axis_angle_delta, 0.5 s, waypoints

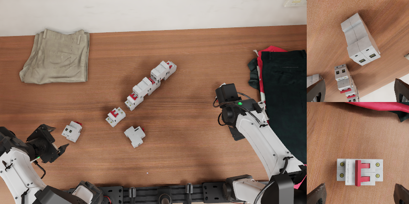R 234 -301 104, 10 -48 -87, -98 -21 1, 71. L 206 360 126, 47 -27 -84, 77 59 24, 71. Camera 28 24 904, 36 0 -93, -4 -100 -1

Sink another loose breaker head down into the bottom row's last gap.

right position: 0.0 0.0 0.0; rotation: -0.71 -0.33 -0.62 0.1; gripper: 7.0
left position: -0.9 1.5 0.0; rotation: -0.59 -0.11 0.80 35.2; gripper: 7.0
